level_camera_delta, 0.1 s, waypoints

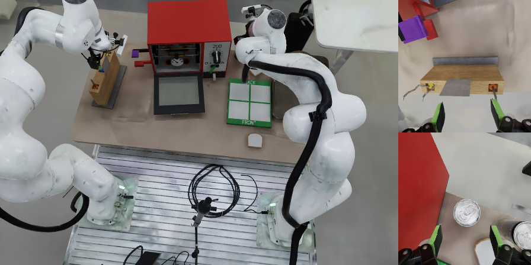R 236 1017 901, -13 87 48, 96 0 28, 74. L -378 914 706, -10 99 12, -13 10 -99, 71. Camera 1170, 2 92 39, 100 -2 0

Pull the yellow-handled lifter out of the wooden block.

R500500500499500500501 L465496527493503495499
